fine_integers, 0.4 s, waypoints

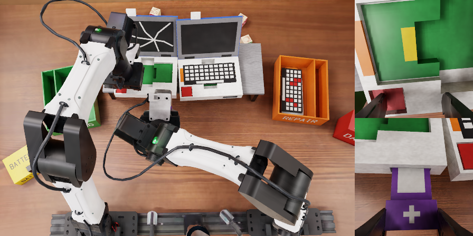R 300 74 106, 71 -7 -70, -5 -100 5, 44. L 377 172 126, 6 -5 -100, -14 -99 5, 54. Camera 24 27 902, 31 1 -95, -2 -100 -2
29972,7375,10620,28386,-438,11913,4416,37711,17184,12601,30826,-2179,984,5439

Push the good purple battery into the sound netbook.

29771,7381,10642,28483,-505,11828,0,37245,17286,11705,30912,-2152,559,5416
